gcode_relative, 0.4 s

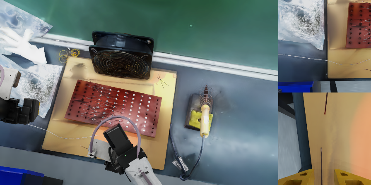R 208 18 39, 5 39 -92, 99 -10 1, 17. L 276 276 307, 44 0 -90, -1 -100 -1, 94. Camera 95 -97 1102, 32 6 -95, 17 -99 0

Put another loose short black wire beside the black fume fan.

T1 G91 G1 X0.1 Y0.1 Z-10.7 A0.2 B0.0 C-0.1 S17.5
T2 G91 G1 X0.0 Y0.0 Z0.0 A0.0 B0.0 C0.0 S94.0
